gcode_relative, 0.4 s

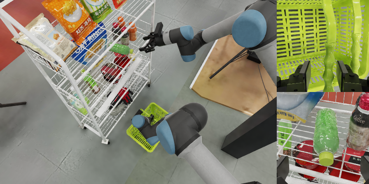R 858 -208 765, 82 23 -53, 27 -96 0, 85. L 636 42 318, -8 -41 -91, -16 -89 42, 32. Camera 437 509 1620, 27 -43 -86, -85 -53 0

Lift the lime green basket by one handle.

T2 G91 G1 X-0.2 Y0.6 Z0.6 A0.0 B0.0 C0.0 S31.8
